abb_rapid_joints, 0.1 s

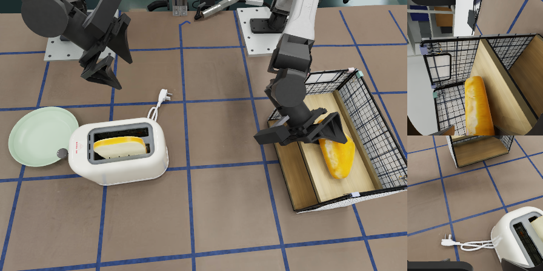R joints 20 116 121 -66 -36 -44, 405 -145 245, 16 68 -71, 97 -26 -3, 74. L joints -19 131 111 -17 -51 61, 575 347 202, 72 58 -38, -31 -22 -92, 55. Camera 778 -5 702, -41 8 -91, 6 100 6
T_ROB_R: MoveAbsJ [20.4,116.3,121.1,-66.0,-35.7,-44.5], vmax, fine, tool0;
T_ROB_R: g_MoveTo 74.0;
T_ROB_L: MoveAbsJ [-18.5,131.3,111.5,-16.9,-51.0,61.4], vmax, fine, tool0;
T_ROB_L: g_MoveTo 55.4;

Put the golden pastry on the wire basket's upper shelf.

T_ROB_L: MoveAbsJ [-19.5,129.6,109.5,-16.6,-51.3,61.0], vmax, fine, tool0;
T_ROB_L: g_MoveTo 55.2;
